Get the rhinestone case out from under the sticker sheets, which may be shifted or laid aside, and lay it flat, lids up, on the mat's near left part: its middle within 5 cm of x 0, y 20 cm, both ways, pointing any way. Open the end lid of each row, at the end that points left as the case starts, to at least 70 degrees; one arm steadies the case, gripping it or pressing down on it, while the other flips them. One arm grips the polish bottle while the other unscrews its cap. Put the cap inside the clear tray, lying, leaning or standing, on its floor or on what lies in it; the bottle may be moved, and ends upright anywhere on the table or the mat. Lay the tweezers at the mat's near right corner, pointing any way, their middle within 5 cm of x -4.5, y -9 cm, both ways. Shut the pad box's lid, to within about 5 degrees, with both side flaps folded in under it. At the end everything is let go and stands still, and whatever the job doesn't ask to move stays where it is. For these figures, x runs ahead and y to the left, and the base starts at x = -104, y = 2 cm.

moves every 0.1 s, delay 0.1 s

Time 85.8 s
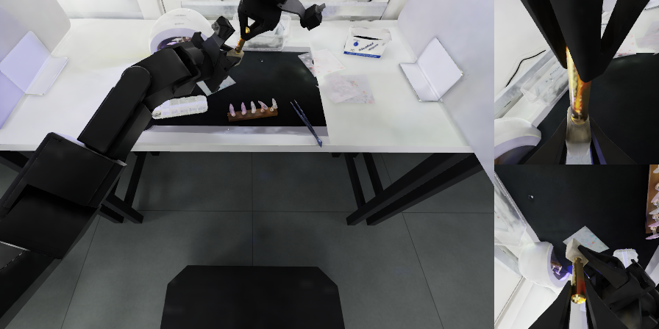C560 R499563362465589529491528404014e570485306 L495578368563529572558545432020e416580275

R498494501509475494490 L496499503
R502488498501496499490 L497500503
R508477495 L497501502
R510468491e523489491 L498501502
R513462490e528487489 L498502502
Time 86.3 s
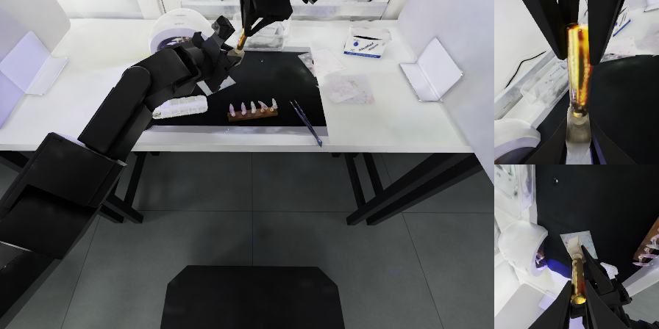C560 R501558361467590529525538411014e570483305 L495577368564528572558544432020e416580275

R513465490500501504490 L498502502
R508478493 L498502501
R504489497 L498501501
R500499497 L498501501
R500500496 L498501501
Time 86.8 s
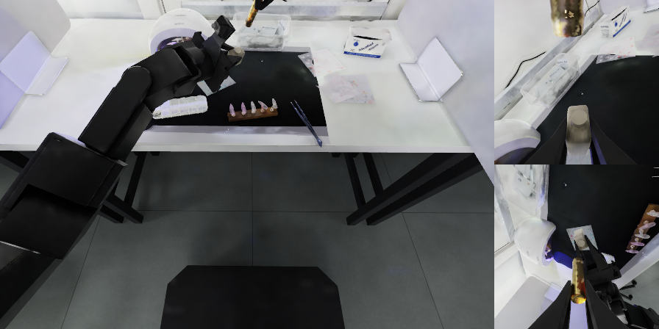C560 R505547359466589531524540411014e577478301 L495577368564528572558544432020e416580275

R500501496
R500501496
R500500497
hold
hold
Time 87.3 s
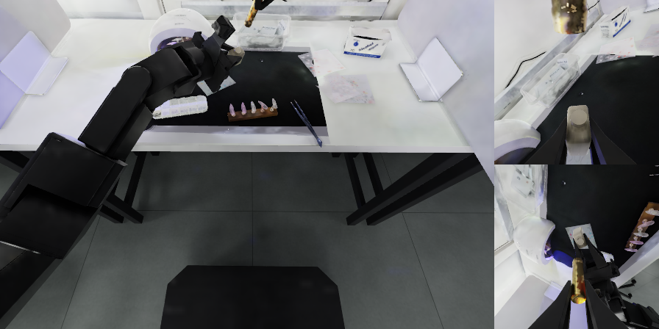C560 R504547358465589530524539411014e577478301 L495577368564528572558544432020e416580275

R500502499
hold
hold
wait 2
R500500500491521507490 L486498500499498498490
R500500500483542514490 L472497499498496496490
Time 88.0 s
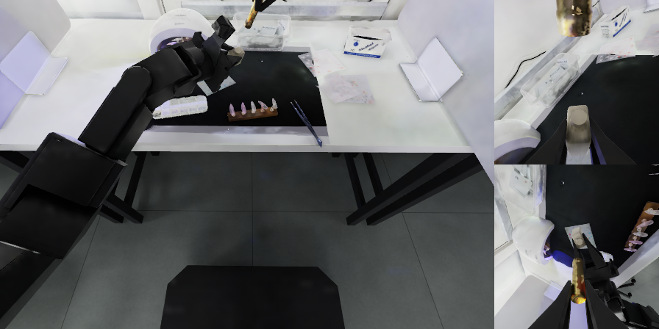C560 R504546358464589529516537408014e578479301 L495577368564527572559544432020e415580275

R505505500482546513490 L461497498497495495490
R503507495480546514490 L458499497497495496490
R498504493481545515490 L462501494497495496490
R495501493482544515490 L464500493496496495490
R496500494482545516490e502517506 L464499494497496495490
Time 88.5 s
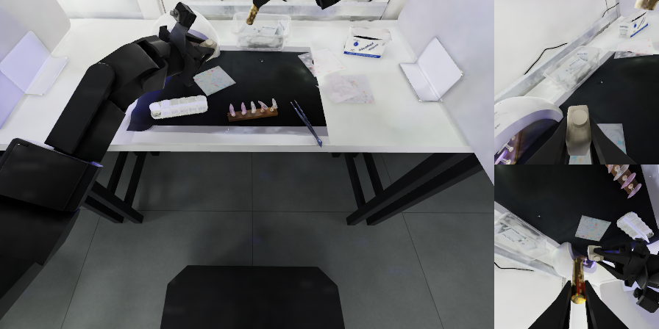C560 R505547359466589531430498429014e583483302 L478573370560525576568534435020e408579270

R495500496482546516490e500522509 L462500495497495496490
R491500495481545517490 L463502494496495495490
R491498498482545516490 L463504494497496496490
R486496500483546517490 L463505495497496496490
R488496504482548519490 L461507496496495496490
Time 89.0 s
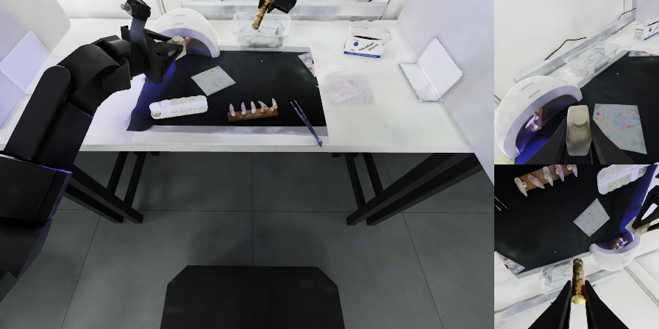C560 R507547358469590531408463515014e584495305 L460571369557523579575525439020e400578263

R488499503480549522490 L460511496495495496490
R494497508479552521490 L460513496495495495490
R507497512475563517490e517477493 L460515497495494496490
R522501514471570513490e523481491 L461516496495494496490
R531508513470568510490e525498491 L461515495495495495490
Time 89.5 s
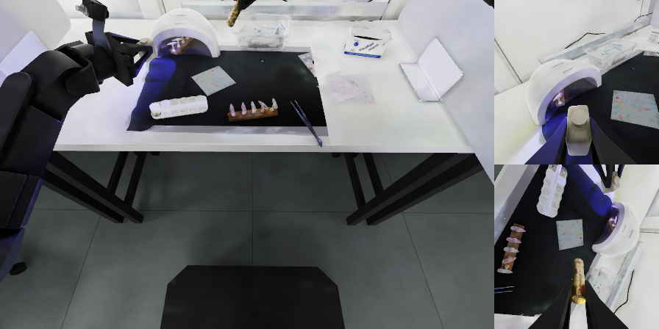C560 R498545357458586530469456584014e583512308 L443573368553522582581514444020e394575257

R516510500478551511490 L460515496495495495490
R495506491481544515490 L459515497495495496490
R490504489481543516490 L459516496495494496490
R493505504493528511490e496506502 L462519496495494496490e495500489
R493509517504511506490e494500502 L467521495496496496490
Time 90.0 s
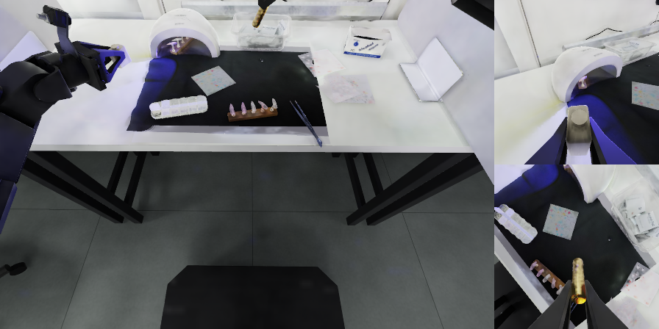C560 R507548361465588531563498577014e591517306 L426577368549522584586504449020e390573252

R499517525505509502490 L480527497497497497490
R502516531505511503490 L489534497497498500490
R503519534505512503490 L496533496497500501490
R501523532505512503490 L500527496
R501522532505512502490 L502519496
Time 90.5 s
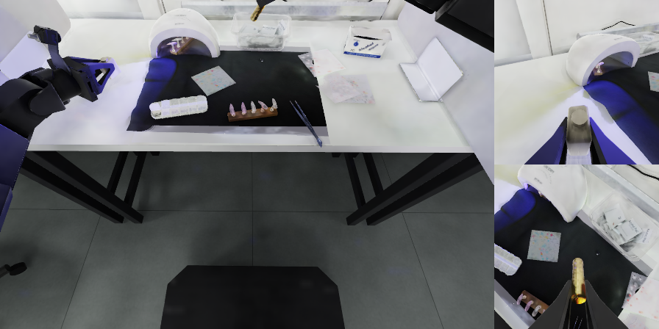C560 R508553374464580548578497563014e588520307 L417585368546522586588501453020e390574250

R501520532505511502490 L504514496
R501520533505511503490 L505511496
R502521532505512503490 L505511496
R503522532505513503490 L505511496
R502520532505512503490 L506511496
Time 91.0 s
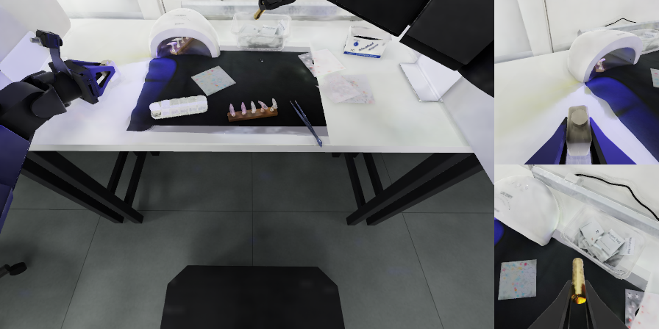C560 R509561388469573561587497548014e583526308 L417586368546522586588501453020e390574250

R502519533505512503490 L504509497
R504517534505512503490e473517504 L503504499
R504520530505512503490e472518503
R502523526504513504490
R500517515502508501490
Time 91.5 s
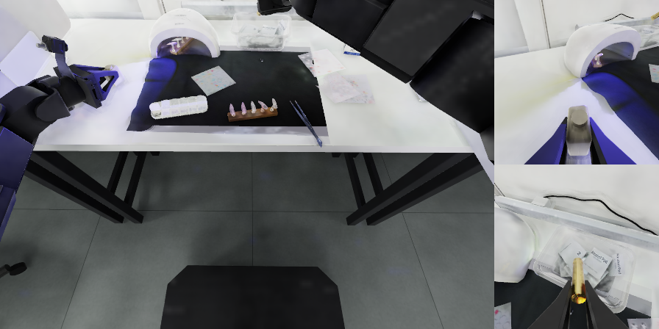C560 R511568403476563574595500531014e573533310 L418588367546523585588500452020e390574250

R498515511
R499513512
R501517512
R498513506
R497511504
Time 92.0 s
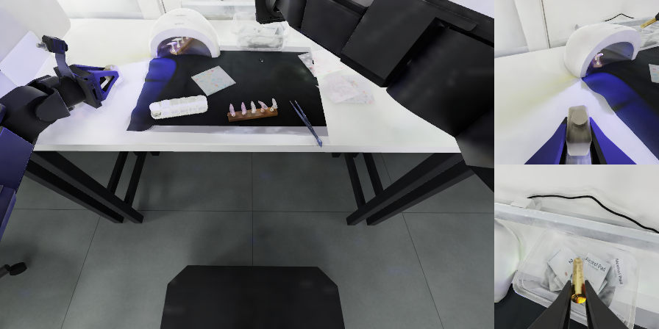C560 R512575408479562576597501526014e567536310 L418588367546523585588500452020e390574250

R496510504
R496511504
R496511503
R496511502
R497510502
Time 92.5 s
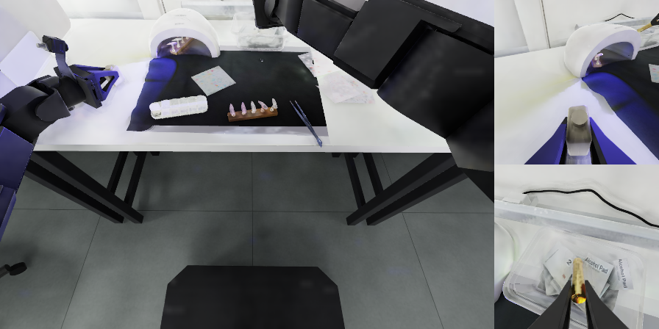C560 R512579410480562576597500526014e564537310 L418588367546523585588500452020e390574250

R496509502
R496507501
R495504500
R495503500
R495502500
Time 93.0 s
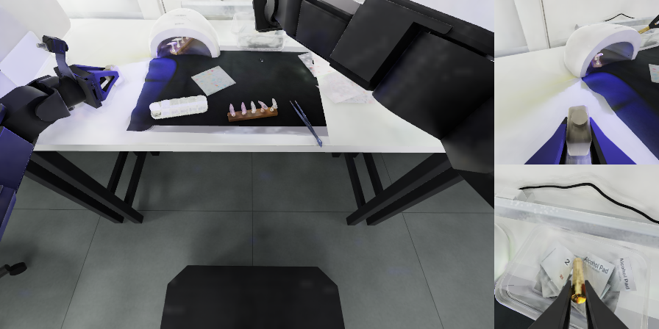C560 R512581410480562576597500525014e563537310 L418588367546523585588500452020e390574250

R495502500
R495502500
R496502500
hold
hold
hold
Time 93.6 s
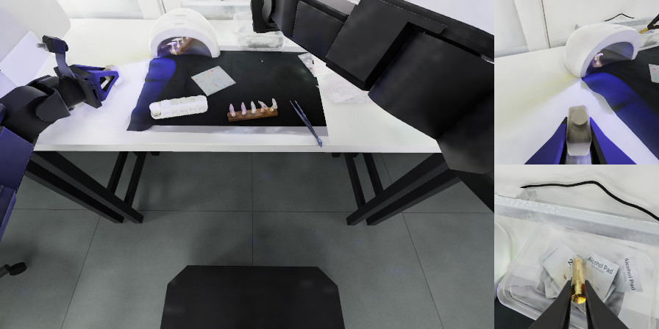C560 R511581410480563575597500525014e561537311 L418588367546523585588500452020e390574250

hold
hold
R499499500500500500526 L500500500500500500529
R500499500500500500526 L500500500500500500529
R500499500500500500523 L500500500500500500522
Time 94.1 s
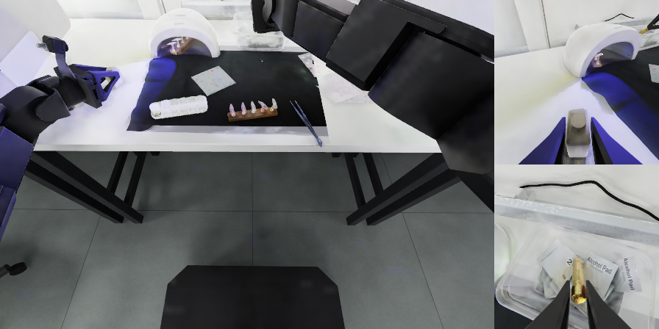C560 R511581410480563575597500525026e561537311 L418588367546523585588500452035e390574250

R500499500500500500505 L500500500500500500505
hold
hold
hold
hold
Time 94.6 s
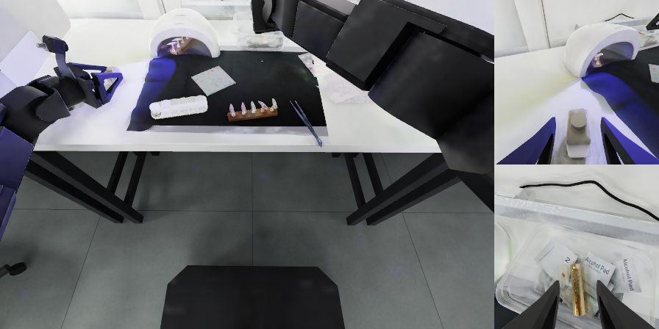C560 R511581410480563575597500525039e562537310 L418588367546523585588500452047e390574249

hold
R501489493 L496493492
R503480486 L491487483
R502470481502497500500 L488481477
R508471481 L482474478
R507470481 L484472480
R503469480 L487475479
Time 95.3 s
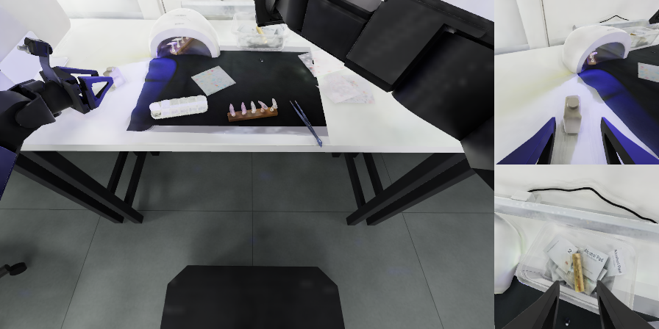C560 R512573403481564574597501524039e570537310 L415585359547524585587498452047e387573243

R500478488 L491483486
R500485496 L494488494
R503494500 L497492500
R504497500 L498493500
R505497500 L497493500
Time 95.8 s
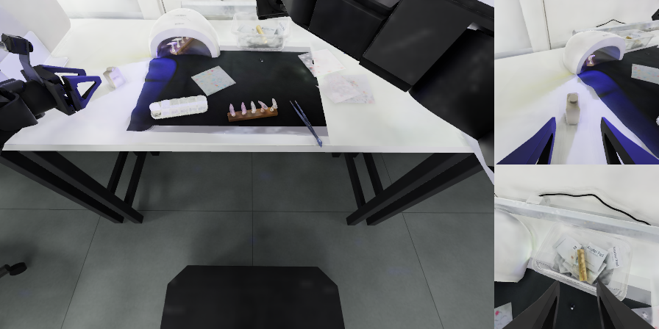C560 R512568399479563575597501526039e575536309 L413581355548524585587499451047e384571238

R505497500 L497493500
R505498501 L497493500
R504498501 L498495500
R501498500 L500497500
hold
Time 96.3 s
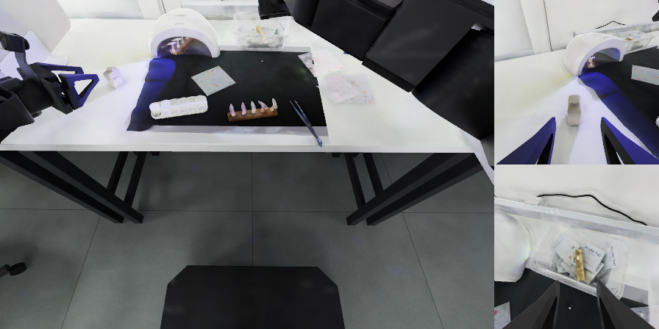C560 R513567399479563575597501526039e576536309 L412580355547524585587500451047e383571238

hold
hold
hold
hold
hold
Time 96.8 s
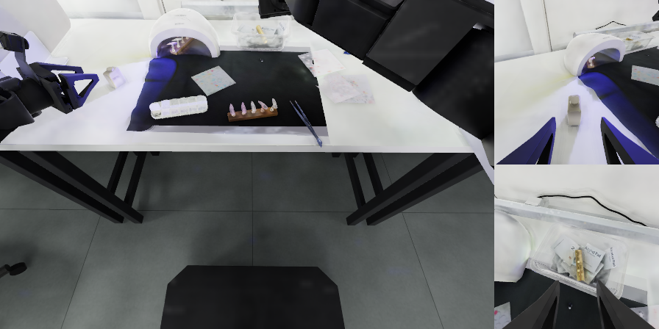C560 R513567399479563575597501526039e576535309 L412580355547524585587500451047e383571238

hold
hold
hold
hold
hold
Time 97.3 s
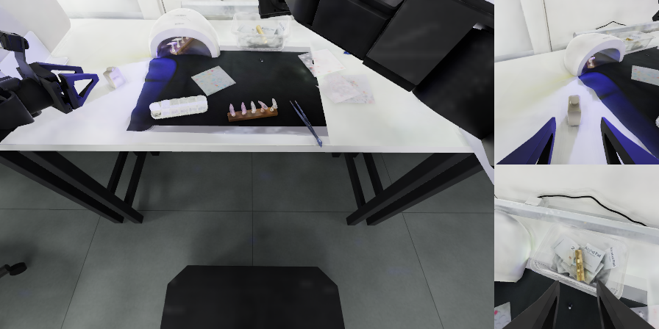C560 R513567399479563575597501526039e576535309 L412580355547524585587500451047e383571238

hold
hold
hold
hold
hold
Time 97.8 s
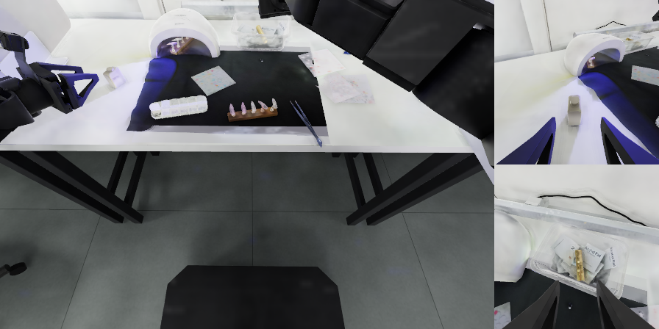C560 R513567399479563575597501526039e576535309 L412580355547524585587500451047e383571238

done
